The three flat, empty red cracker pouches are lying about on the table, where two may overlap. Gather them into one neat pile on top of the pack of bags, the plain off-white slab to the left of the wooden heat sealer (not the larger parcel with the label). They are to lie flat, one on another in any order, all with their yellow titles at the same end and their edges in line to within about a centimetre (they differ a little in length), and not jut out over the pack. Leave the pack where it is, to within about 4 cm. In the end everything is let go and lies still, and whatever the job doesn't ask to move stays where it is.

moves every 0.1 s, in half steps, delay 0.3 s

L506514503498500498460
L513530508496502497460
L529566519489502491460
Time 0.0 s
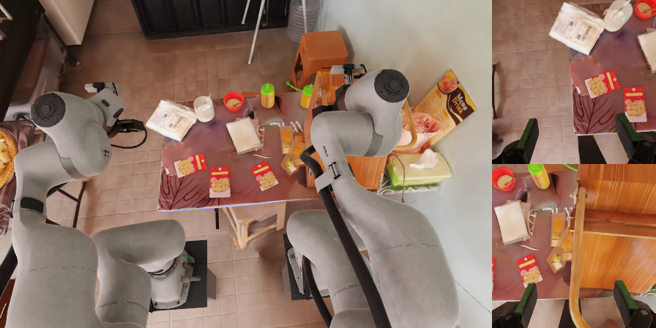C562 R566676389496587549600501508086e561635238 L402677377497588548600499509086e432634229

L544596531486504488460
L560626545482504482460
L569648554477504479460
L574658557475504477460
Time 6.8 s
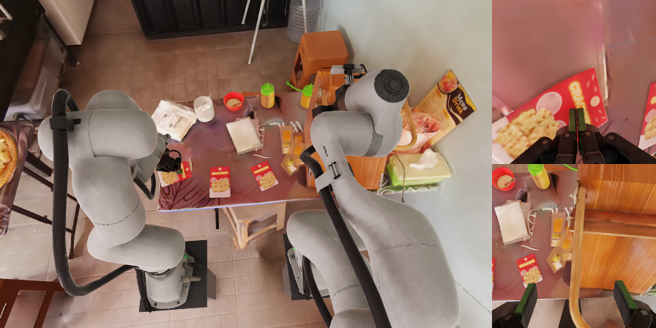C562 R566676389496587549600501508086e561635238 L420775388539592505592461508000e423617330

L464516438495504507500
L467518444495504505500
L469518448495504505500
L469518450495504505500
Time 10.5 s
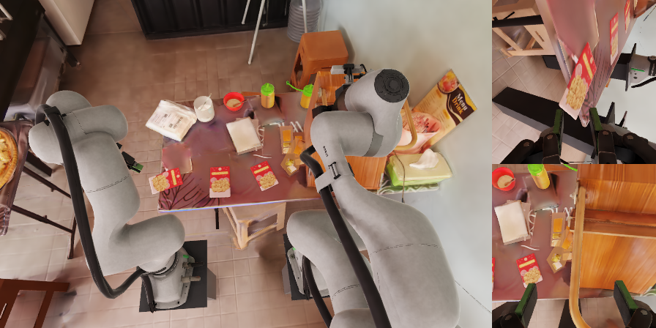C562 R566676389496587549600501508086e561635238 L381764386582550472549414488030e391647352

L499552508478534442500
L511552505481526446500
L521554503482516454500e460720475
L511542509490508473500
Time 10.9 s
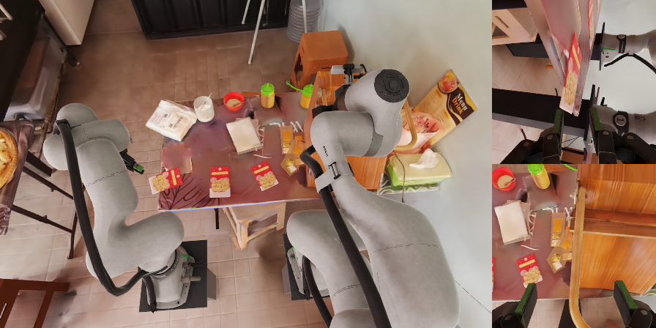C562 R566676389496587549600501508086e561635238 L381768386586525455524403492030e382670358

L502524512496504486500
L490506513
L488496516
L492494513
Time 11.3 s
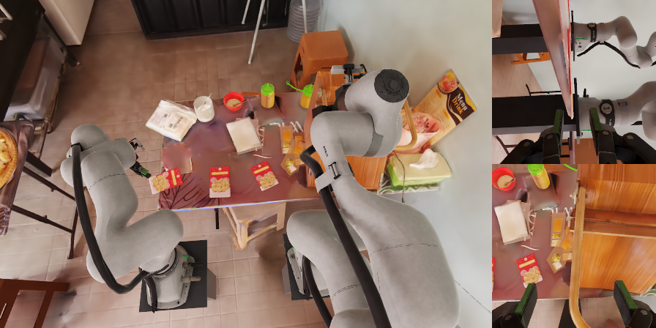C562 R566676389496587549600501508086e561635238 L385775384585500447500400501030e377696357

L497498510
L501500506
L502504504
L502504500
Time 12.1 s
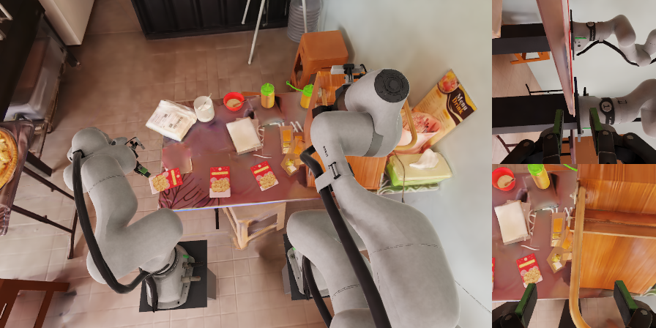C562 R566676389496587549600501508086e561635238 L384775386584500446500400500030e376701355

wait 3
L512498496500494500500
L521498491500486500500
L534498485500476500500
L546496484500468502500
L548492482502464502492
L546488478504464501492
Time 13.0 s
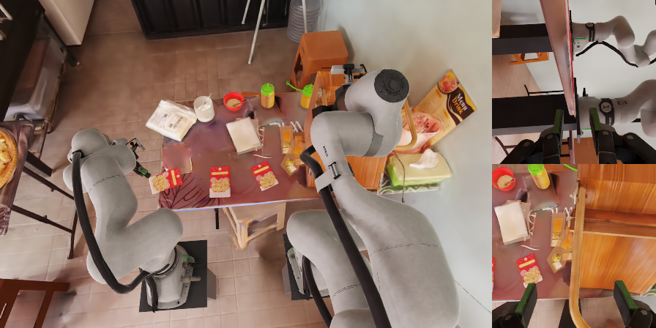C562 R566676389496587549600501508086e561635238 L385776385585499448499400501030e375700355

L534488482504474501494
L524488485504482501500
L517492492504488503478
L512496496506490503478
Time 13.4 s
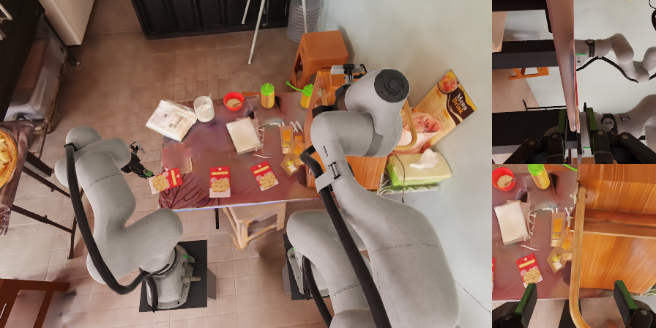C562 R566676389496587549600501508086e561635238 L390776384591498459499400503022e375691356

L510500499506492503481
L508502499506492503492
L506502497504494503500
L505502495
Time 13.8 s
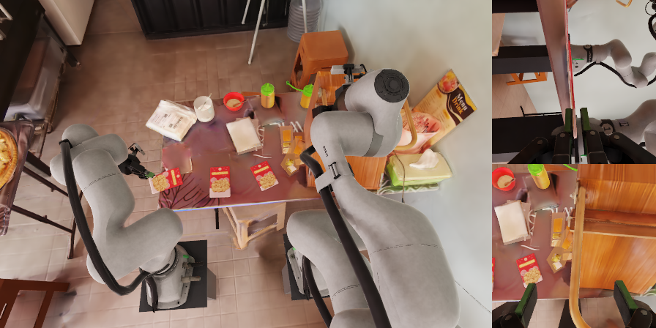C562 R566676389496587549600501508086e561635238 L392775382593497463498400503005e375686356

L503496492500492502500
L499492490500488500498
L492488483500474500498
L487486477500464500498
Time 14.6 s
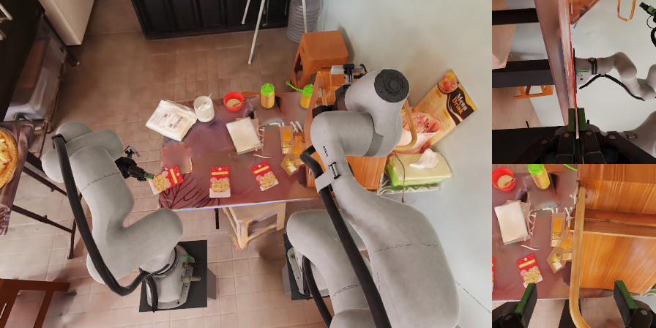C562 R566676389496587549600501508086e561635238 L391774380597501477501400500002e374677354

L509488448499404496498e453412415
L520486451500402498498e457416413
L529484460500408498498
L532482466500414498498
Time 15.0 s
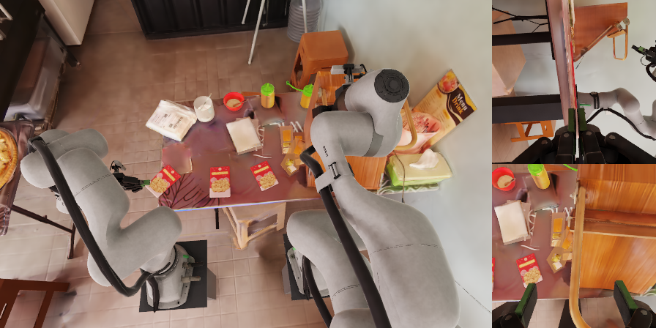C562 R566676389496587549600501508086e561635238 L389774373599500517501400500002e368668346

L529488478500428498498
L524494485500440500498
L515502494500456500498
L506506499502466500498
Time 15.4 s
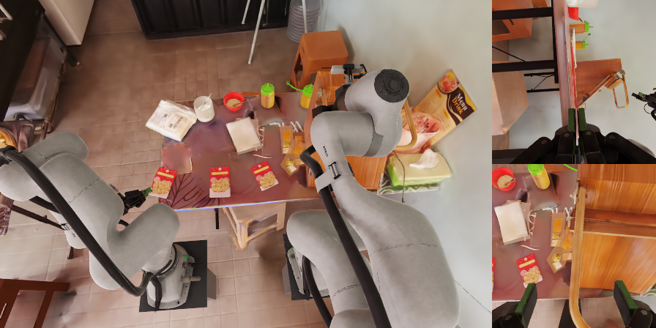C562 R566676389496587549600501508086e561635238 L392774365580500560500400500002e362659336

L495504507502480500498
L487504512502490498498
L484502514
L482502514
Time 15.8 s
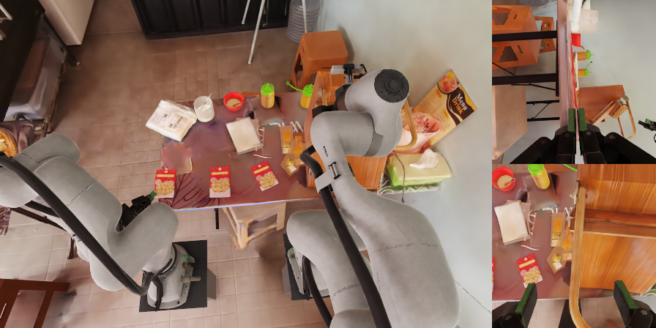C562 R566676389496587549600501508086e561635238 L397774362564501577500400501002e361656332

L482502514
L484502514
L483504512
L487504510
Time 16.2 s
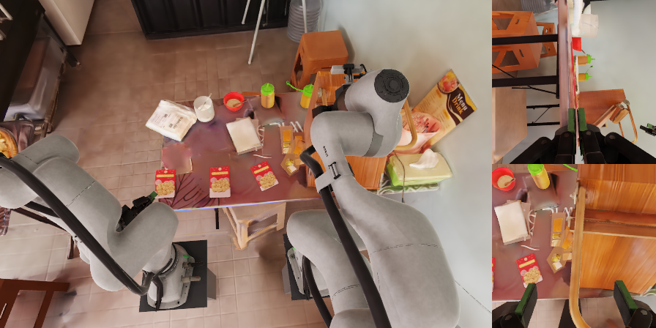C562 R566676389496587549600501508086e561635238 L398774362561502579500400502002e360656331

L491504507
L498504502
L502504500
L506504497
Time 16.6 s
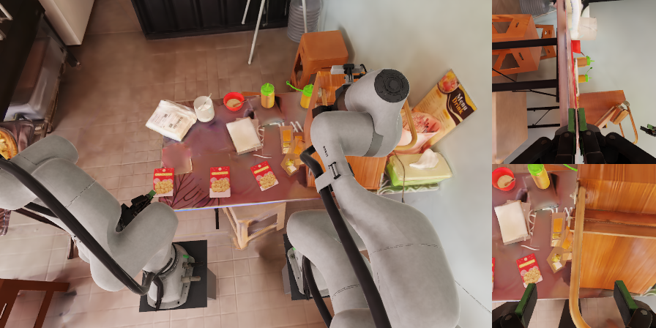C562 R566676389496587549600501508086e561635238 L395774364561501579501400500002e360656330

L505504495
L503502496
hold
hold
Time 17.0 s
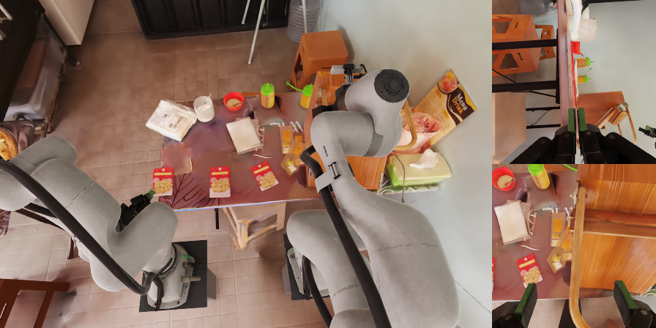C562 R566676389496587549600501508086e561635238 L395774364561500579500400501002e359657330

hold
L502498498502500500540
L502498498502500500540
L502498498502500500540
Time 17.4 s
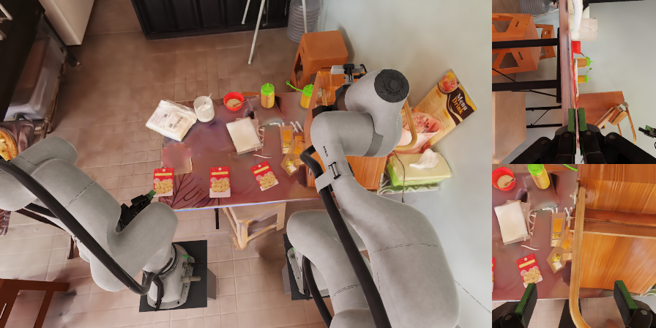C562 R566676389496587549600501508086e561635238 L395775364561500579499400501002e359657330

L500498498502500502536
L500498500502500502527
L500496500502500502518
L500496500502500502508
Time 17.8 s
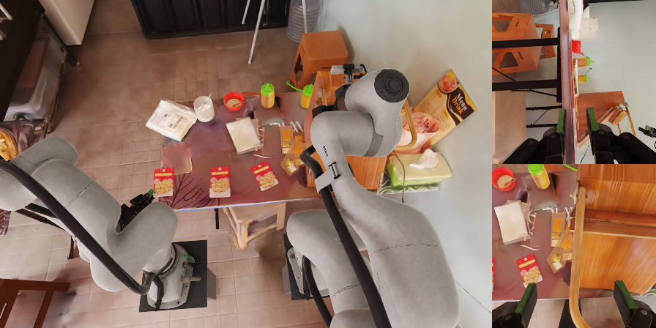C562 R566676389496587549600501508086e561635238 L396775364561500579499400501028e359658330

hold
L489498489
L477498479
L469498480500508500500
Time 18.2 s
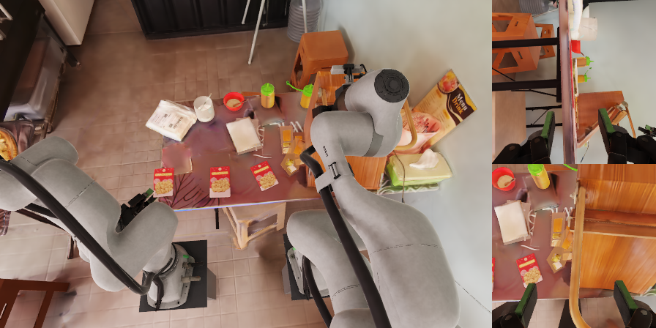C562 R566676389496587549600501508086e561635238 L395775364561500579499400501050e359658330

L463500483500518500500
L475502509500542498500
L484504536498564498500
L494506559496584499500
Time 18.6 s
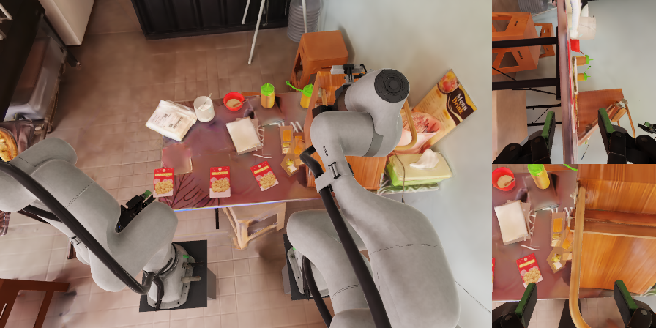C562 R566676389496587549600501508086e561635238 L393774362563500578500400499050e359658330

L502510574494594499500
L505514574494592499500
L504518566494586499500
L500520548494566499500
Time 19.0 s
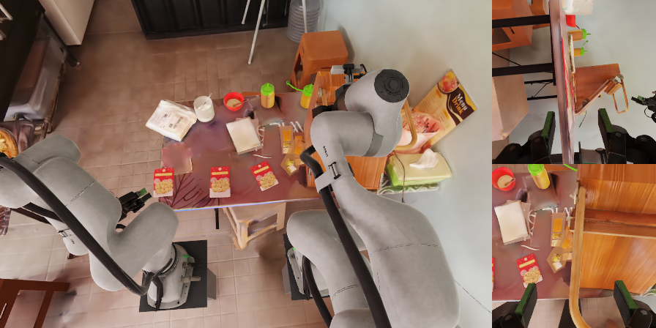C562 R566676389496587549600501508086e561635238 L390773364583499556501400497050e361659333

L496520533494550499500
L492518519494528499500
L491514509494514499500
L493508507494506499500
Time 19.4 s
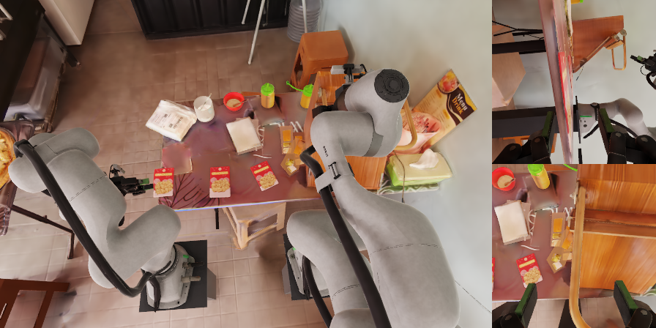C562 R566676389496587549600501508086e561635238 L392773374598500518501400498050e366664343

L497504506494502499500
L497500508e493506495
L499500508e493504495
L499500506
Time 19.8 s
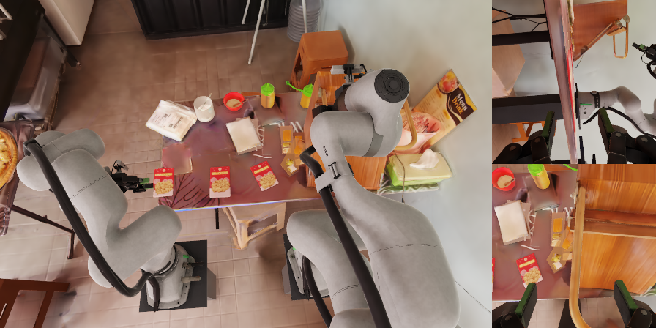C562 R566676389496587549600501508086e561635238 L391775375600500509500400498050e367668346

L501500504
hold
hold
hold
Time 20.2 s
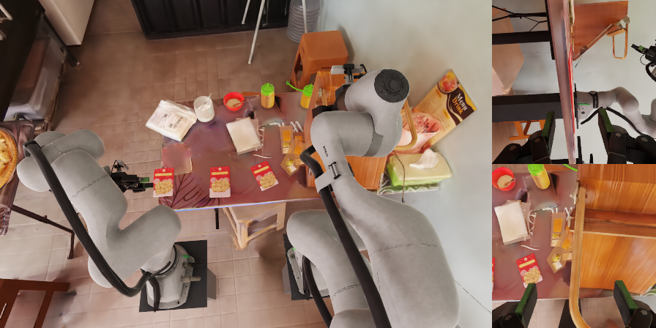C562 R566676389496587549600501508086e561635238 L391775375600500509500400501050e367669346

hold
hold
hold
L512504500500500502480
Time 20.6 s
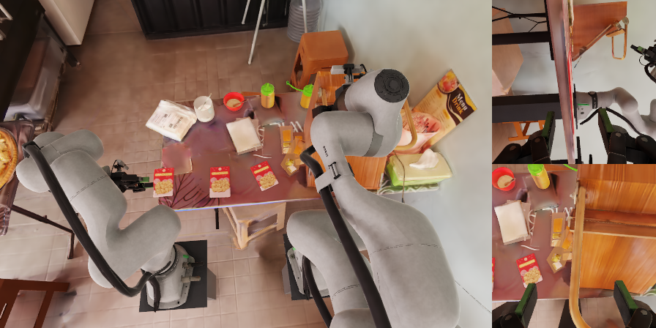C562 R566676389496587549600501508086e561635238 L391774375600499509499400501050e366669345

L524504501500498502480
L534502500500498500475
L542500499500496500485
L534498500500496502494
L522496501
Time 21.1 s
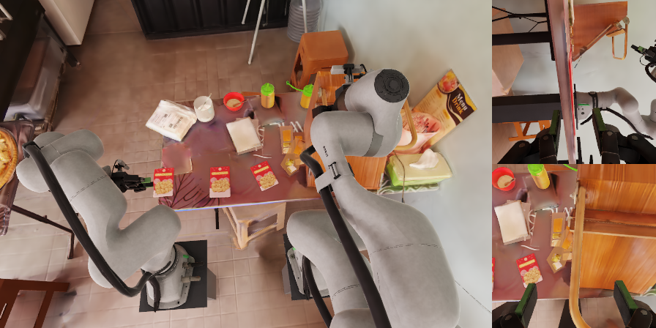C562 R566676389496587549600501508086e561635238 L392775376600499509499400501032e366669345

L515494504502496504478
L509492507504496503478
L509492507504496503482
L507492505504496503492
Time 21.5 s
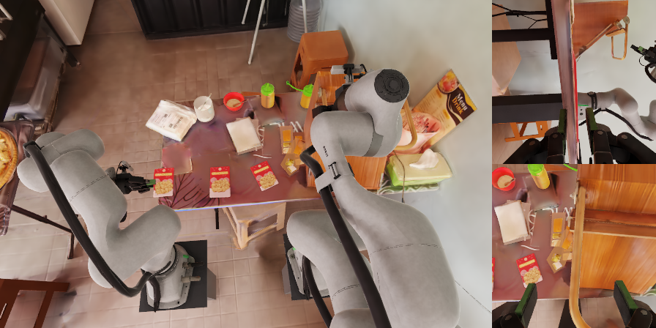C562 R566676389496587549600501508086e561635238 L396776375600498509498400502020e367669346

L506494501
L502496500
L500482498501500504500
L498468498499500508498
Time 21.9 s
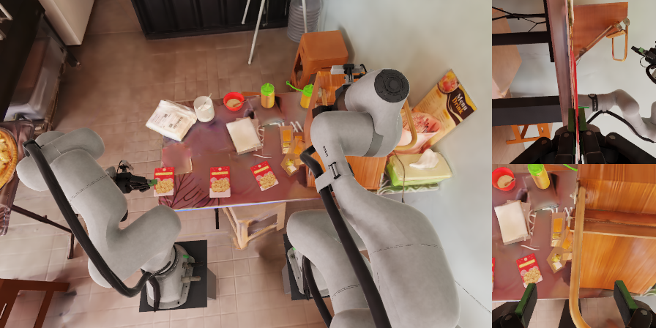C562 R566676389496587549600501508086e561635238 L397775376599499510499400501002e368667346

L518442512498498514498
L538420527497496521498
L579410552495494527498
L610408571492492529498
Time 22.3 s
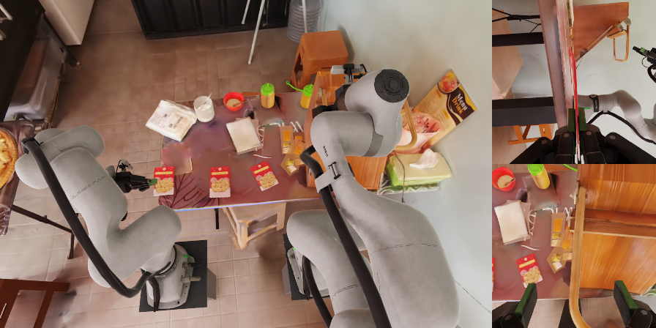C562 R566676389496587549600501508086e561635238 L397773376599501511501400500002e370662346

L635420581489490528498
L648434586489488524498
L650448588490486519498
L646458588490486517498
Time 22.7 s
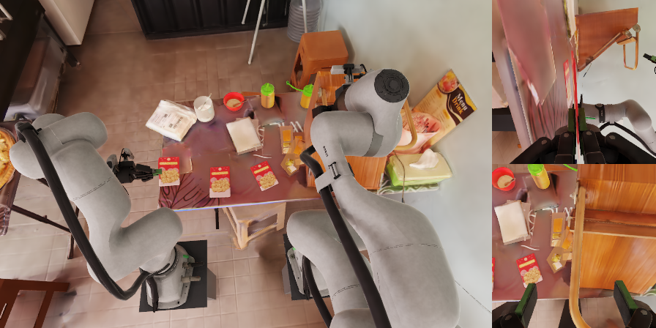C562 R566676389496587549600501508086e561635238 L407762384598513514513401500002e381646345

L641464591490486515498
L637466595490486515498
L638478599491488511498
L636490603491488509498
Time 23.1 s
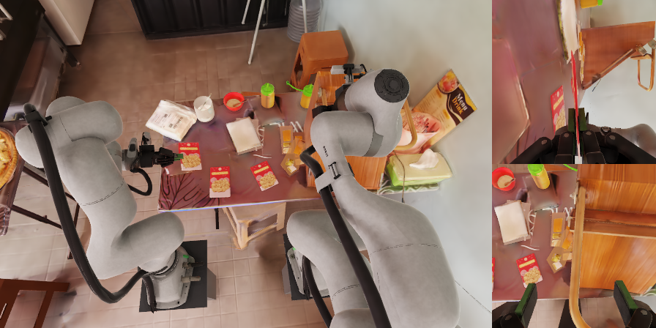C562 R566676389496587549600501508086e561635238 L430755398595524520524403503002e397631342

L637504607493488507498
L636516614493488505498
L634520620494490503498
L635524624494490501498
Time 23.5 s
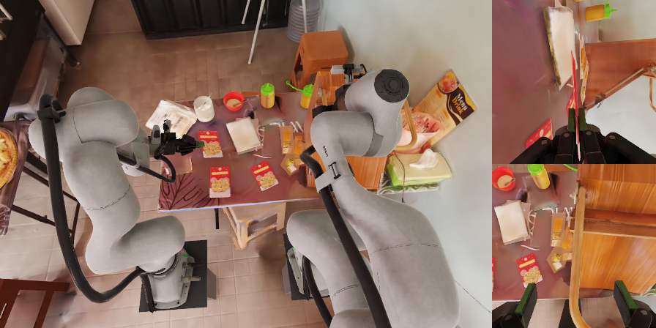C562 R566676389496587549600501508086e561635238 L452752412591532525531405506002e409626341

L617530614494492497498
L602534602494494497498e520562564
L575538581495496495498
L557538567495496493498
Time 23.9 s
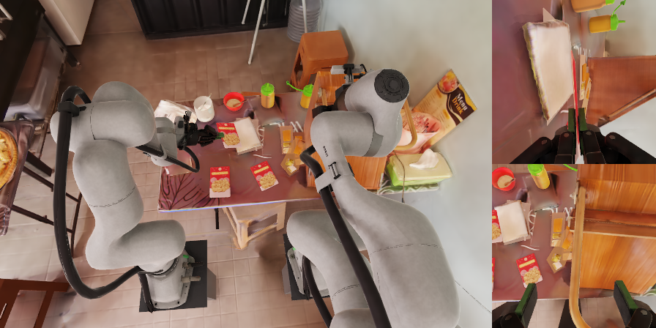C562 R566676389496587549600501508086e561635238 L472754424588537529536407509002e417628344

L535530554497496492498
L522520546497496492498
L513510539497496492498
L511502537499496492498
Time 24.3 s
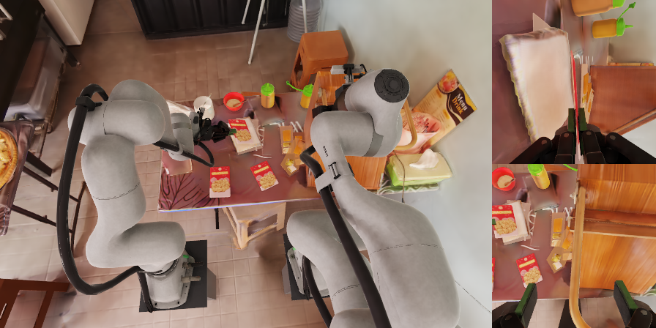C562 R566676389496587549600501508086e561635238 L483758431588538529537408510002e421632350

L510500533499498492498
L510498533499498494498
L508500529499498494498
L505500520
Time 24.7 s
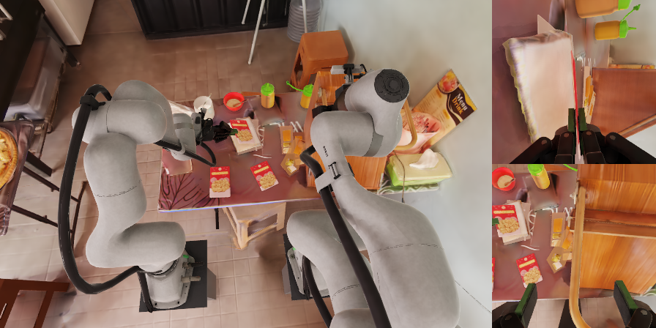C562 R566676389496587549600501508086e561635238 L484760433588538530537408511002e421635352

L502500512
L499500504
hold
L499496496
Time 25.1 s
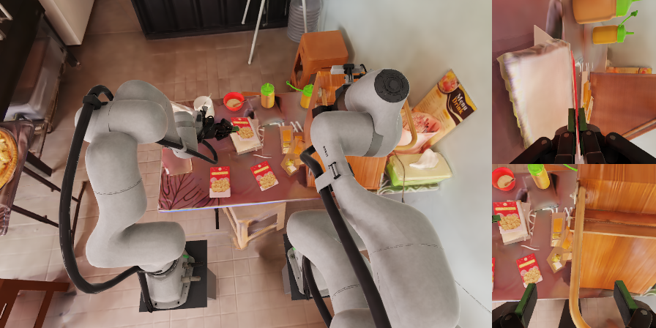C562 R566676389496587549600501508086e561635238 L486761436588537530535407512002e421637353

L499494494
L501494494
L499496494
L499496494
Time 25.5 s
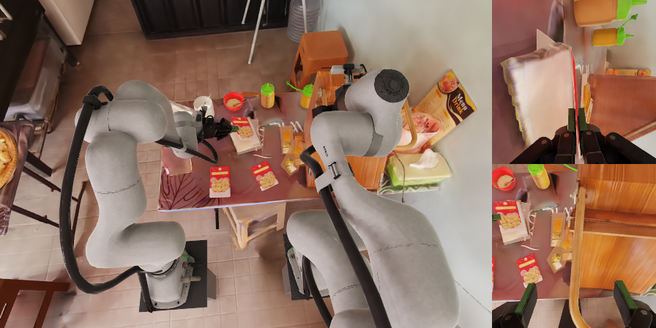C562 R566676389496587549600501508086e561635238 L485761437588536531534407512002e420638354

L499496494
L499496494
L499496494
L499496494
L499496494
L499496496
L499496496
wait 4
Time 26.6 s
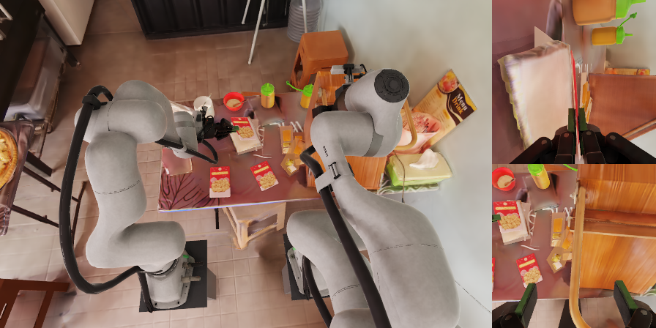C562 R566676389496587549600501508086e561635238 L486760436588536531534407512002e420637354

hold
L498508496
L497516490
L497520490
L497522494
L500518498502498500514
L500516502504498499512
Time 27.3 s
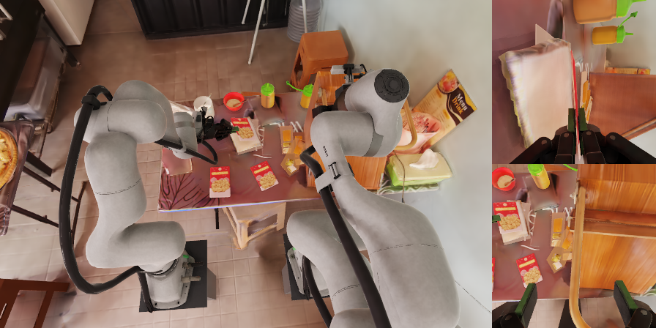C562 R566676389496587549600501508086e561635238 L485761435588536530534407513002e420637354

L501514504504498499509
L501512506
L501512508
L501512508
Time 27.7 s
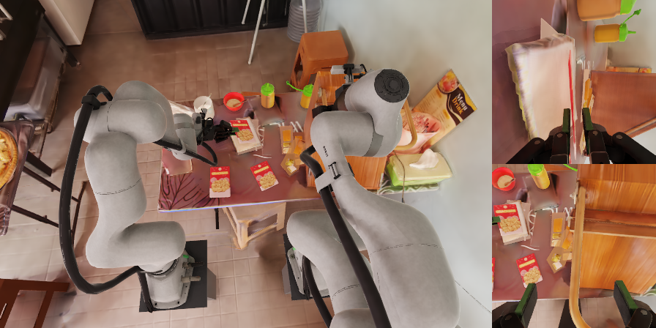C562 R566676389496587549600501508086e561635238 L485762434588537530534407513014e420637354

L501510508
L501508508
L501504508
L501500508
